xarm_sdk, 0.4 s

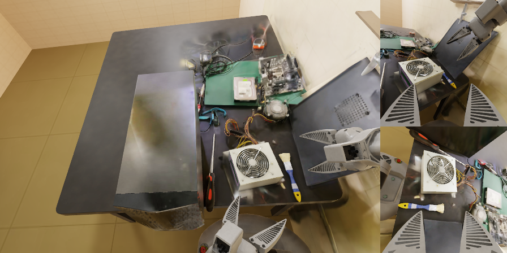R 564 -95 168, 35 32 -88, 88 21 42, 94. L 382 67 155, 72 -54 -43, -47 -84 27, 119. Camera 258 188 768, 54 14 -83, 10 -99 -10
right.set_servo_cartesian([563.9, -95.1, 168.4, 154.3, -12.0, 109.1])
right.set_gripper_position(664)
left.set_servo_cartesian([382.5, 66.9, 155.0, 147.6, -59.3, -0.5])
left.set_gripper_position(840)

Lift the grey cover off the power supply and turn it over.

right.set_servo_cartesian([567.8, -85.6, 155.2, 153.8, -13.0, 110.6])
right.set_gripper_position(627)
left.set_servo_cartesian([410.5, 66.3, 148.1, 147.0, -63.1, 3.0])
